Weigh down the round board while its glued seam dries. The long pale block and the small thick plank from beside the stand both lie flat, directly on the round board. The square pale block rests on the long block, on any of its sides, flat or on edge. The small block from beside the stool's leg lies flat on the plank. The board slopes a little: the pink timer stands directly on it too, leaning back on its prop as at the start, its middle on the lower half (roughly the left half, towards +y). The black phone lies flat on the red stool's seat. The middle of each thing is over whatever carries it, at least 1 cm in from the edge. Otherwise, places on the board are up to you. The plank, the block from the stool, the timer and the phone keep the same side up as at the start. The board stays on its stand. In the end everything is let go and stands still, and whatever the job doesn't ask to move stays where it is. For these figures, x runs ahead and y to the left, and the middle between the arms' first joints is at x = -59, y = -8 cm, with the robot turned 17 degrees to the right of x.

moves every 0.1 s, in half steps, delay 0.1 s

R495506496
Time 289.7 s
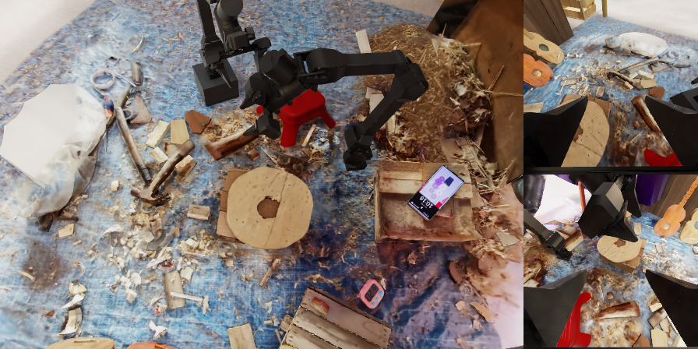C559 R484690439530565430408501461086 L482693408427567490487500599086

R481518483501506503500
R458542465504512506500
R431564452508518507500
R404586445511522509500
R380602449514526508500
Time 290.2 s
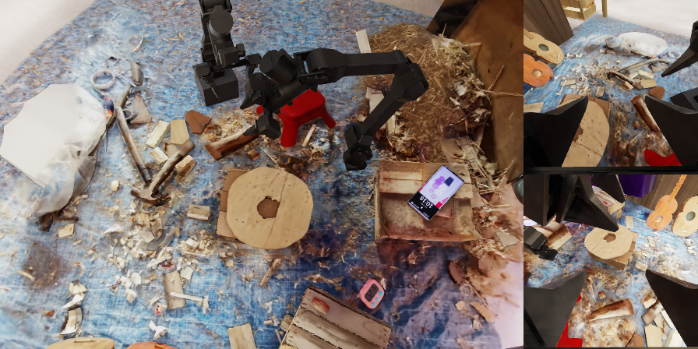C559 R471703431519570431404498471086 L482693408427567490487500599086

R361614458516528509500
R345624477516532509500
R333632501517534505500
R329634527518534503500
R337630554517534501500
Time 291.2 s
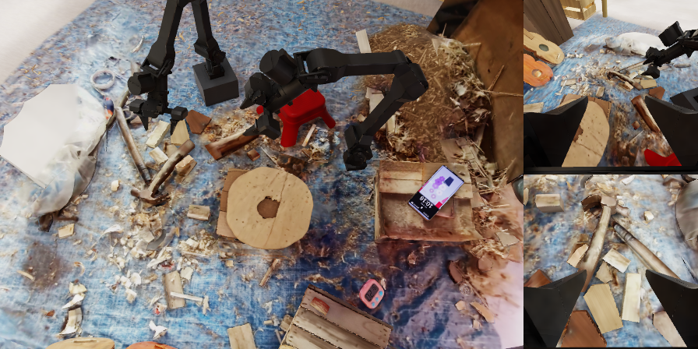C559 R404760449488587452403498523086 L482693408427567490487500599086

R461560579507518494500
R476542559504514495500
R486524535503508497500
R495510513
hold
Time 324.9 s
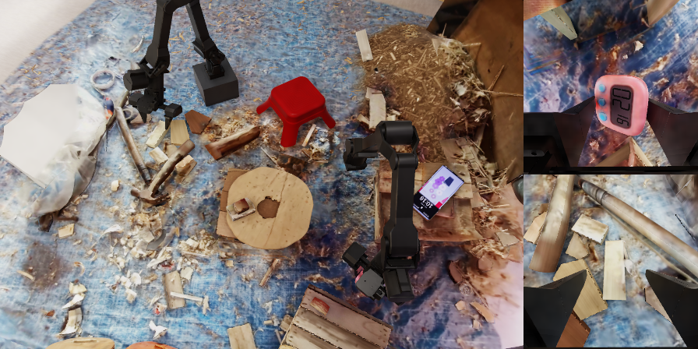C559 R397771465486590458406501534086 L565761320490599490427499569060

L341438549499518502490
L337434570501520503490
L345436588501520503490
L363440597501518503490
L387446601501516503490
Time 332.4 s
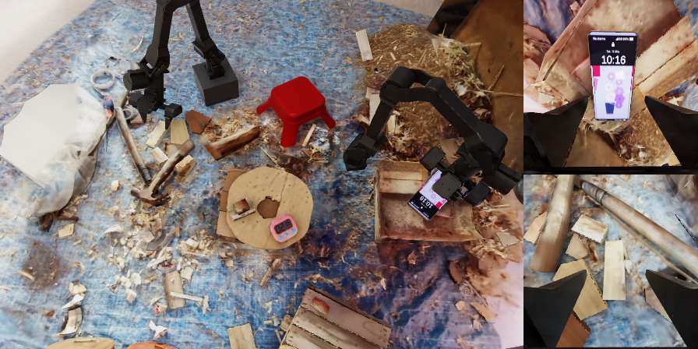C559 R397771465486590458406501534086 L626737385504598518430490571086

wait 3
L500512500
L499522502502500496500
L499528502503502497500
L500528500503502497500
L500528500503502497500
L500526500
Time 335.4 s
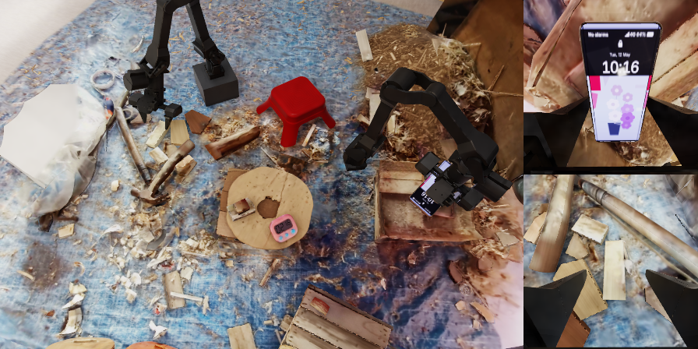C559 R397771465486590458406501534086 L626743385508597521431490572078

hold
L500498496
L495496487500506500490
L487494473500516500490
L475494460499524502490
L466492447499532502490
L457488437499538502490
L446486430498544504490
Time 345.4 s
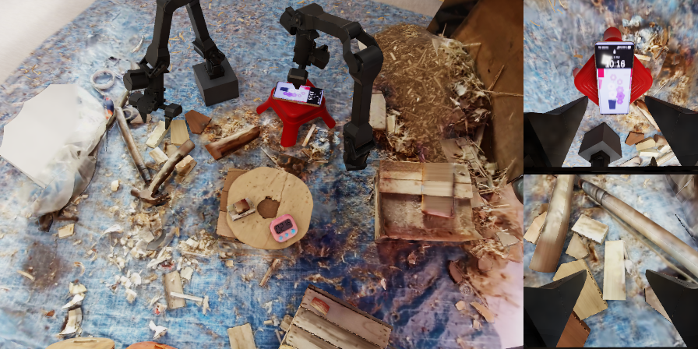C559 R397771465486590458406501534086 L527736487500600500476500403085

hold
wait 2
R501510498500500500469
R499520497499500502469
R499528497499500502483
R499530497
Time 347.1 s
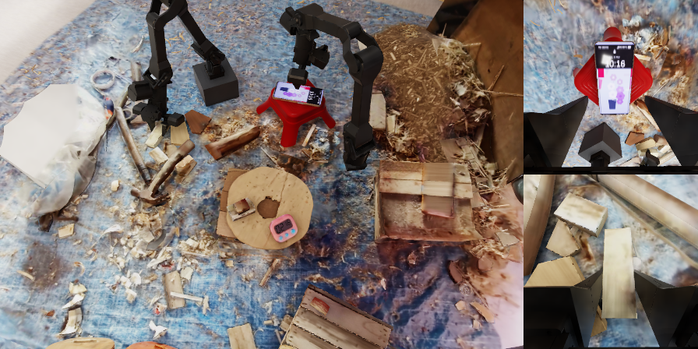C559 R397783464485590458406501535036 L527736487500600500476500403085

R500500500500500500464
R500500500500500500464
R500490500
R500480500
R500474500
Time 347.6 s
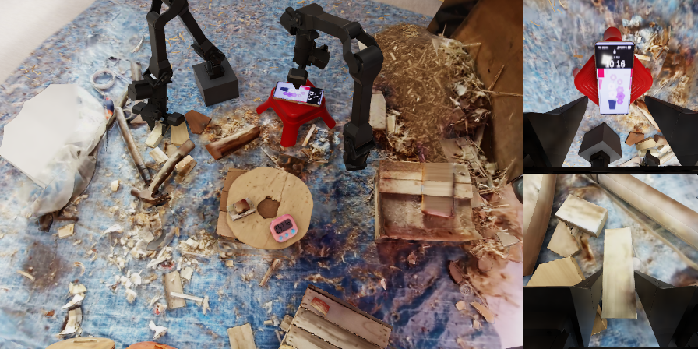C559 R397782464485590458406500535036 L527736487500600500476500403085

R500472500
R498472499
R498472499
R500474500
R500474500
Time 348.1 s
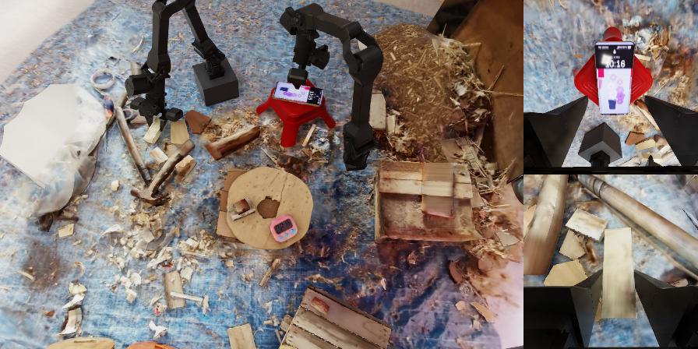C559 R397776464485590458406501535036 L527736487500600500476500403085

R500472500
R500472500
R500472500
R498472499
R500482500
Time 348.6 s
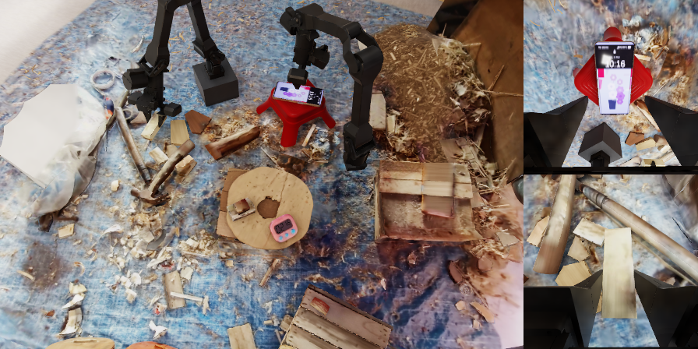C559 R397768464485590458406501535036 L527736487500600500476500403085

R500494500
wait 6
R500500496
R502496484
R503490467501496498490
R506482448503494499490
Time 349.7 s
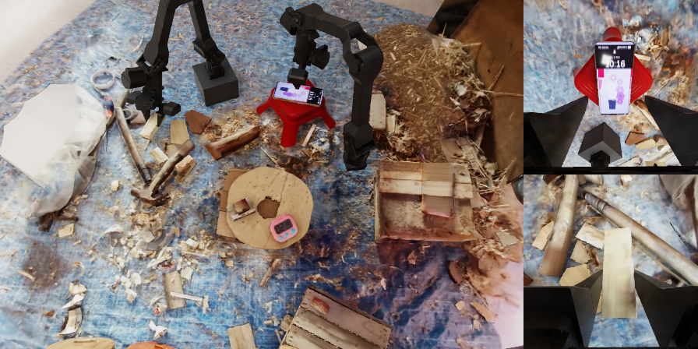C559 R397766460486590458406501534036 L527736487500600500476500403085

R509476430504492500490
R520472415503492499490
R531466404505492498490
R544460393505490498490
R560458386504490500490
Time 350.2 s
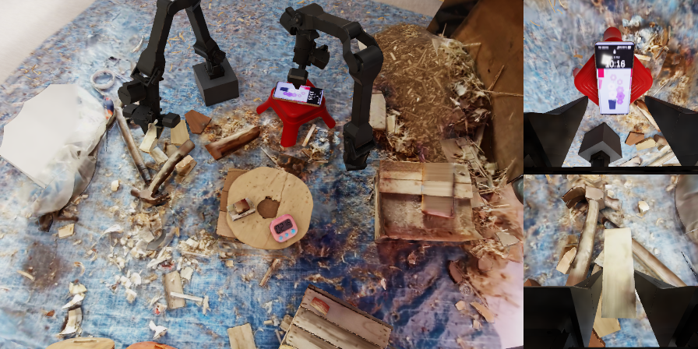C559 R402759439490592461404500526036 L527736487500600500476500403085

R578456383504490500490
R597452384504490502490
R615448389504488502490
R629448402504488502490
R643448414502488501490
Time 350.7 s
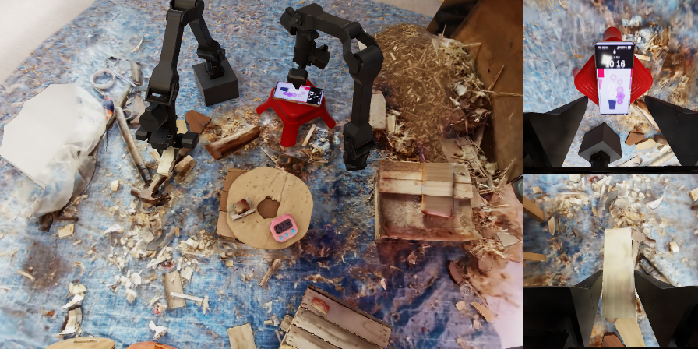C559 R424749413492593463401498517036 L527736487500600500476500403085

R655448427501488503490
R663450446499488502490
R662452463499488502490
R656456478499488502490
R648458492498490504490
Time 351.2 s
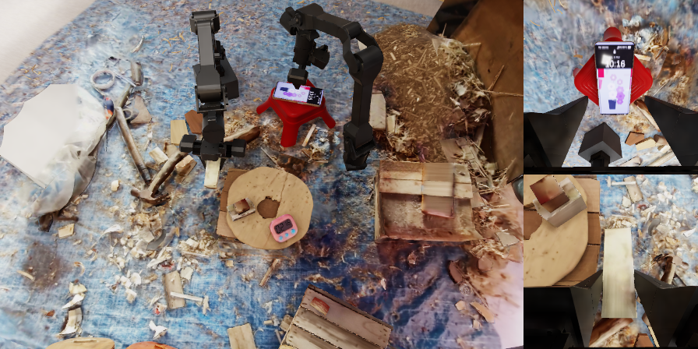C559 R463737397494593463400496506036 L527736487500600500476500403085

R637462504497490503490
R622466513497492501490
R603472518497492501490
R581480518497494501490
R559486515
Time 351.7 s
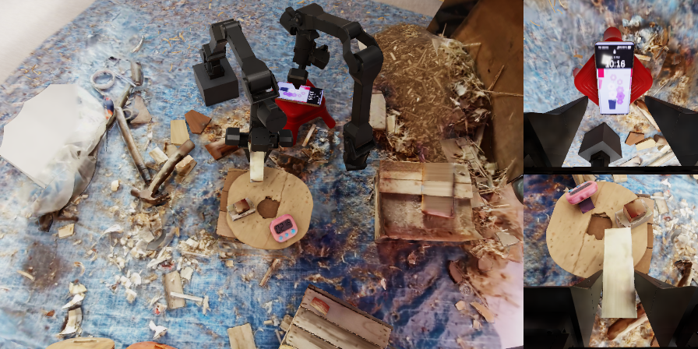C559 R496728399495592460400493497036 L527736487500600500476500403085

R535492510
R512496503
hold
hold
hold
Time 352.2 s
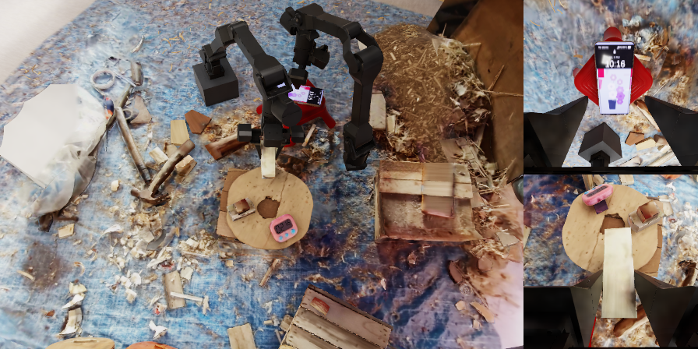C559 R500727400495591460400493497036 L527736487500600500476500403085

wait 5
R500510494500498500490
R503518488
R503522486
R505522487500498500490
R506520485
R504522484500496500490
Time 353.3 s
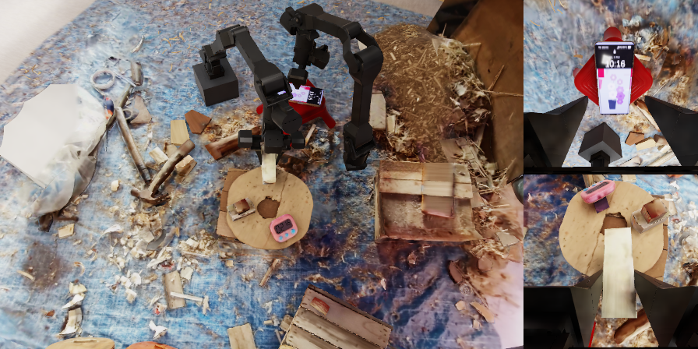C559 R500732397495591460400493496036 L527736487500600500476500403085

R503522486
R506520485500496500490
R506520485
R506522485
R505524489
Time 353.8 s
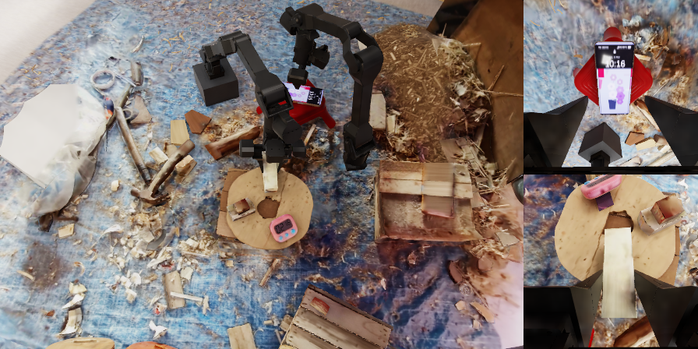C559 R501737394496592460400493494036 L527736487500600500476500403085

R501524492500498500490
R502524494
R502522496
R499516497
R500512500
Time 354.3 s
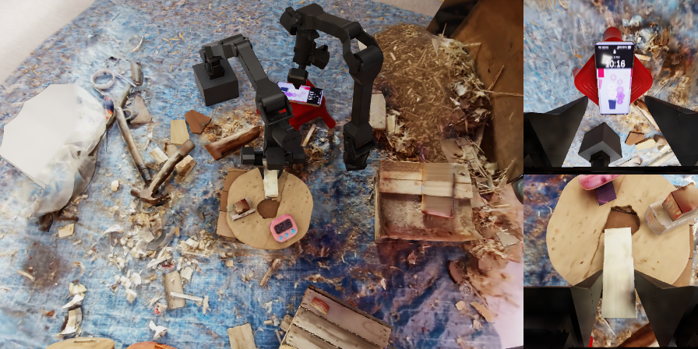C559 R502744392496592460401493493036 L527736487500600500476500403085

R500506500500500500521
R500502500500500500521
R500498500500500500521
hold
hold
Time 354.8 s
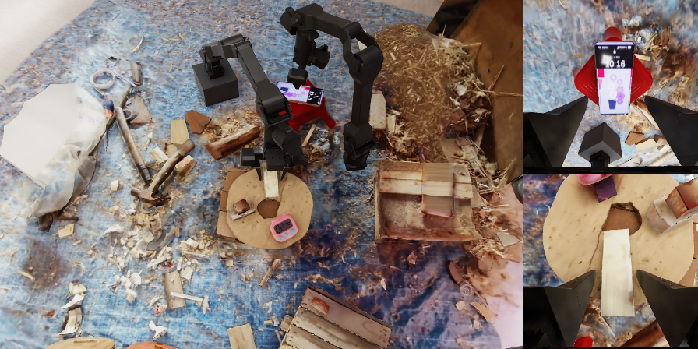C559 R502744392496592460401493493058 L527736487500600500476500403085

hold
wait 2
R499490502
R498482504
R497476507
R495476511
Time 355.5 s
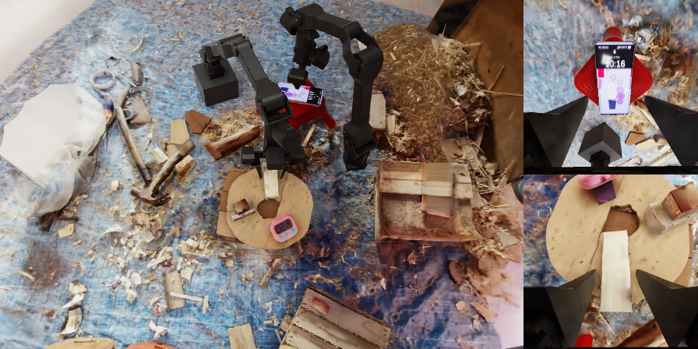C559 R502742393496592460401493493057 L527736487500600500476500403085

R495474513
R494478515
R494476515
R497476514
R495476513
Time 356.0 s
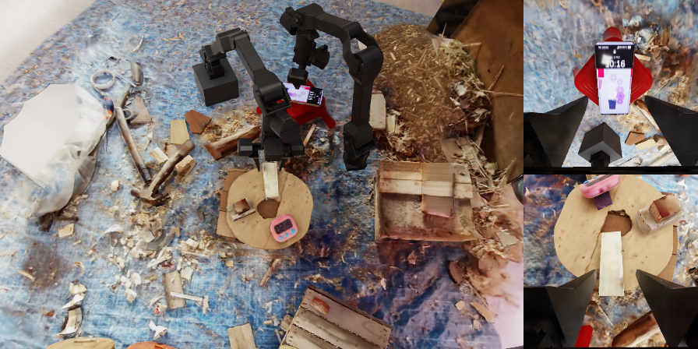C559 R500735396496592460401493493057 L527736487500600500476500403085

R495476513
R494478515
R494478515
R494478515
R495476513
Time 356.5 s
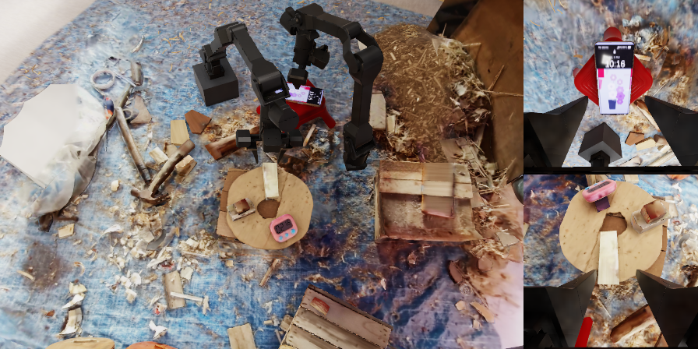C559 R499729399497592460401493493057 L527736487500600500476500403085

R495476513
R495476513
R495476513
R495478513
R495476513
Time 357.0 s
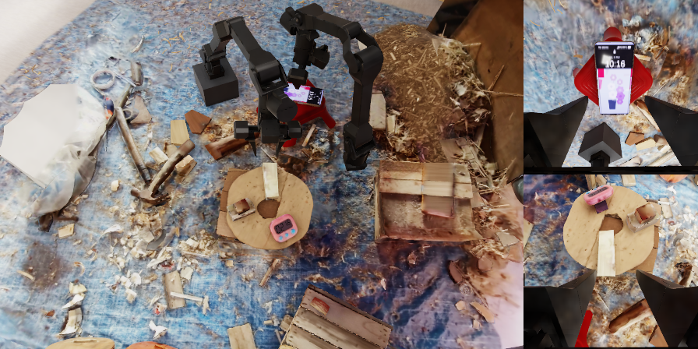C559 R498724402497592460401493492057 L527736487500600500476500403085

R492474514
R496484509
R499494502
hold
hold
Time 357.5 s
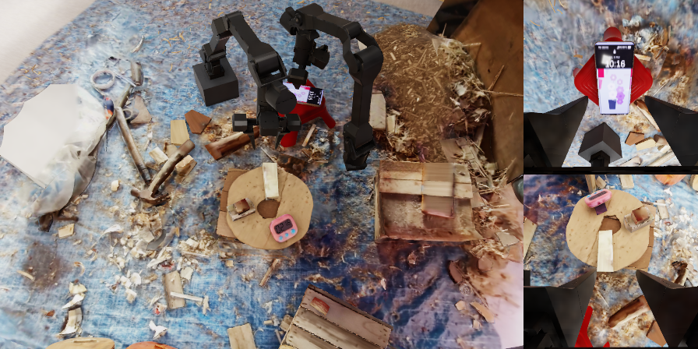C559 R497720404497591460401493492057 L527736487500600500476500403085

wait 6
R494502498
R487508495504498502500
R471518492505494504500
R455524488507492505500
R440532484508490506500
R427538483510488506500
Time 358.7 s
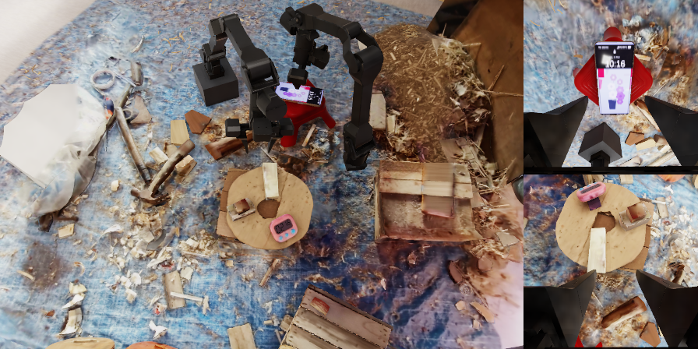C559 R490723402496593463401491489057 L527736487500600500476500403085

R415546485512486507500
R404548487511484505500
R395552492512482503500
R388558499513480501500
R382558508513478501500
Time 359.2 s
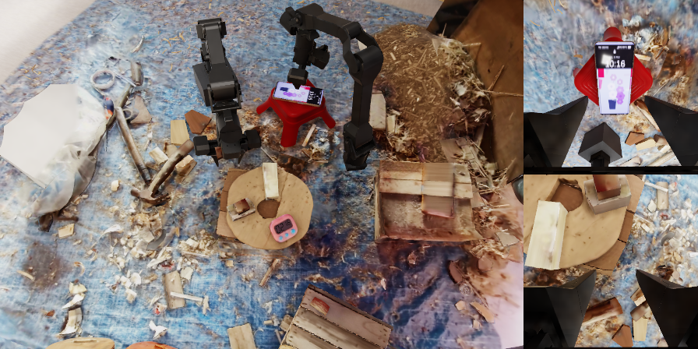C559 R464737400499596473404491473057 L527736487500600500476500403085

R379560515511478500500
R380558524510478497500
R382560534509478495500
R384556541505478493500
R389556550500478494500
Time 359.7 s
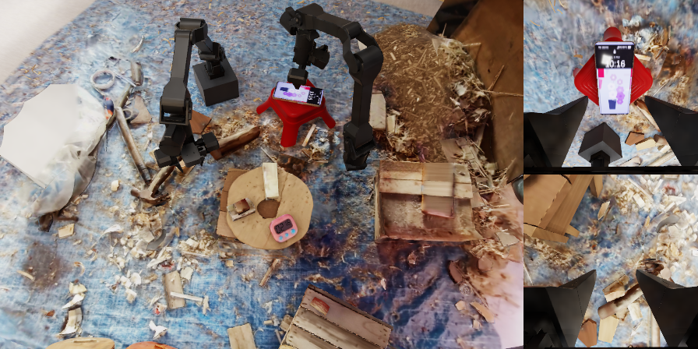C559 R434751407508598482411498455057 L527736487500600500476500403085

R397554555499478493500
R406552561499478493500
R415548565497480492500
R425544567494482493500
R434538566492482493500
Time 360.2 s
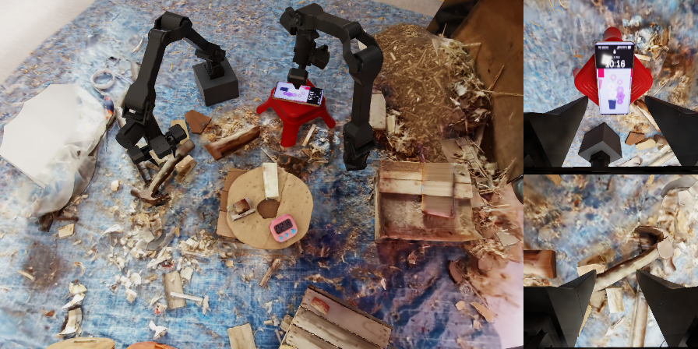C559 R413762421518597481419503442057 L527736487500600500476500403085

R444534562492484494500
R455530557492486494500
R464526552491490496500
R468520545493492497500
R477514536492492499500
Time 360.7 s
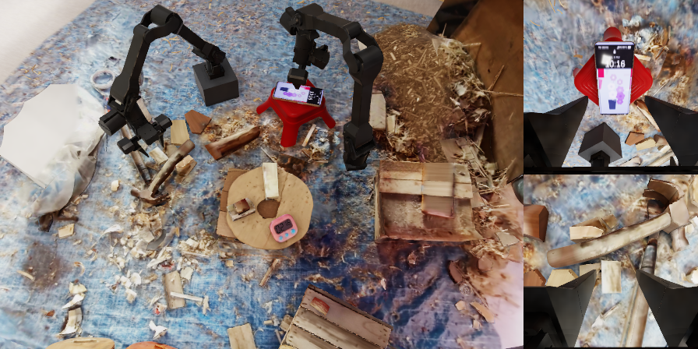C559 R401770437526593475427502432057 L527736487500600500476500403085

R486508524494494500500
R494506515
R498502506
hold
hold
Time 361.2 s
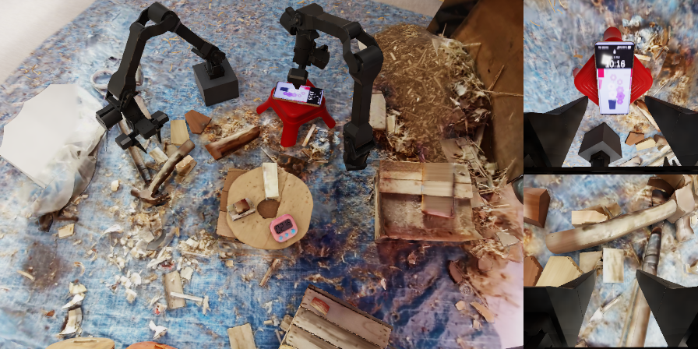C559 R399771440527592473428501431057 L527736487500600500476500403085

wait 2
R500510500498500499495
R501522503497500497495
R501528503
R501528503497500497500
R500528500
R502530501
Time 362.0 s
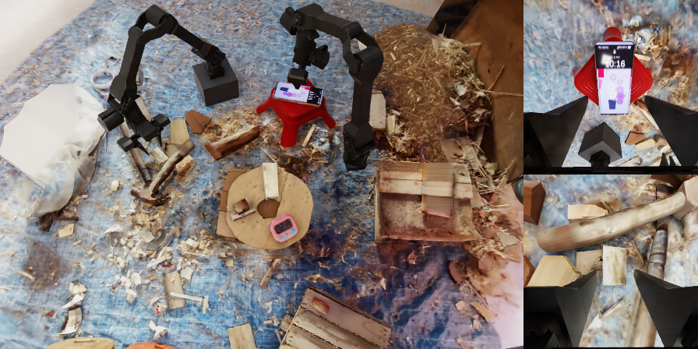C559 R399776441529591471428500431051 L527736487500600500476500403085

R500528500
R500528500
R500522500
R500516500
R501510503501500498460
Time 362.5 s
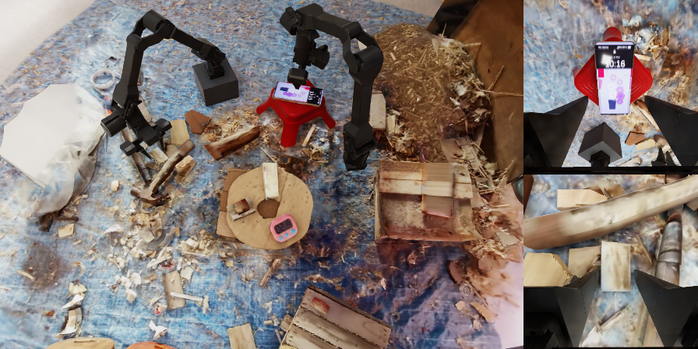C559 R399782441529591470428500431051 L527736487500600500476500403085

R502504501501500498460
R500500500500500500461
R500500500500500500463
R502500501500500500463
R500500500500500500463
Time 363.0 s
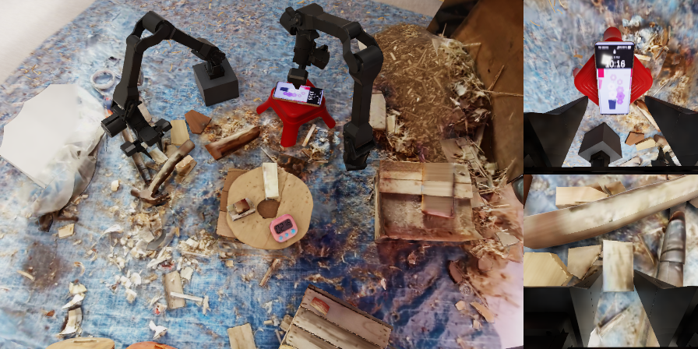C559 R399783441529591471428501431037 L527736487500600500476500403085

R499492502
R500480500
R503474499
R500474500
R500474500
R502472501
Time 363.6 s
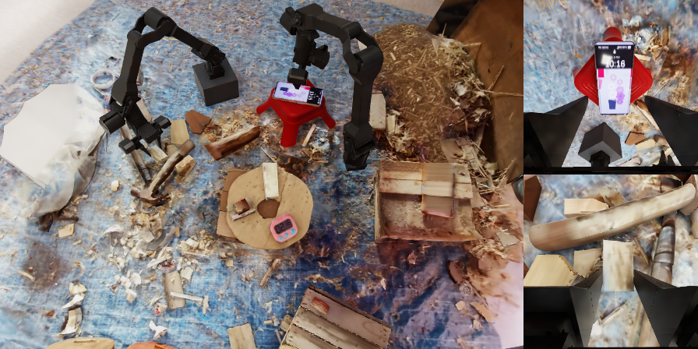C559 R399778441529591471428501431037 L527736487500600500476500403085

R502472501
R500472500
R500472500
R500472500
R500472500
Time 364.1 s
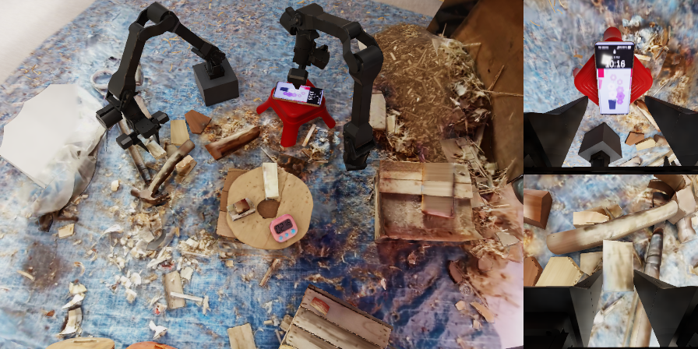C559 R399771441529591471428501431037 L527736487500600500476500403085

R500474500
R500484500
R502494501
hold
hold
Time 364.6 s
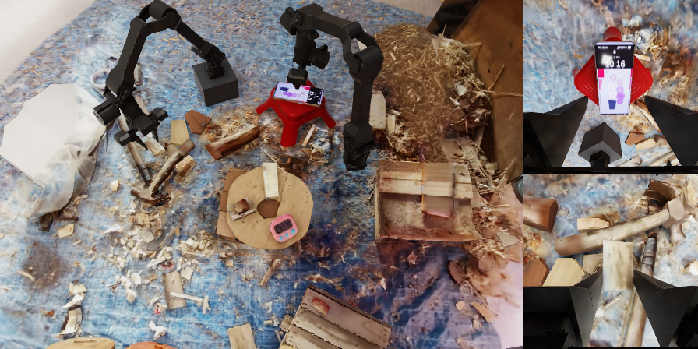C559 R399767441529591471428501431037 L527736487500600500476500403085

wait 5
R500498496
R504488480502502501490
R512476460506506502490
R524464441509510504490
R533456429511512505490
R546446419513514505490
